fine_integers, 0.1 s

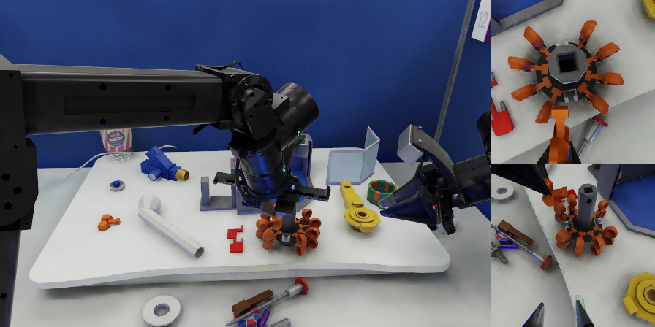R 248 -217 133, 35 74 -57, 90 -43 0, 20. L 292 -55 99, 38 -24 -89, -44 -90 5, 11. Camera -209 29 465, 88 -6 -48, -7 -100 0
24809,-21733,13304,-20459,-12866,-10639,1950,29158,-5526,9906,28466,-6466,6553,1077

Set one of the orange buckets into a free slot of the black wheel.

24793,-21727,13312,-20447,-12875,-10657,2029,29267,-6167,8014,29771,-5007,5184,0
